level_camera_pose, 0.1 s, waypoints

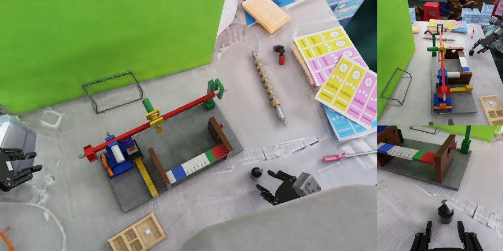R 207 896 163, -65 51 56, 66 2 75, 42. L -326 695 166, 70 61 37, 47 0 -88, 25. Camera 928, 0 94 34, 100 0 0
R552724291435551556566502575042 L419674292570561537547500412025

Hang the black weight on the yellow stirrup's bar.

R548726294435551556566501575042 L419674292570560537546501411026
